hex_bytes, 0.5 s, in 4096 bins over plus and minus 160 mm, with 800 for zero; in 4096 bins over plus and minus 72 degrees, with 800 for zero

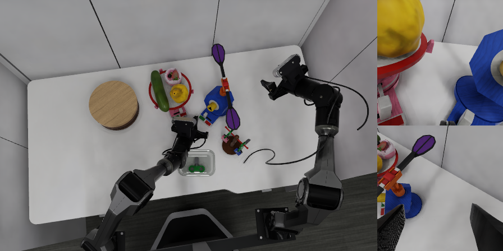R 270 940 428, -45 67 59, 76 -7 65, 69. L 28 1210 364, 33 46 82, 94 -21 -26, 0. Camera 1257, 0 96 27, 100 0 0

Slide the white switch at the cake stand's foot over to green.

8008008008008008004DA84076481C970885707FFF
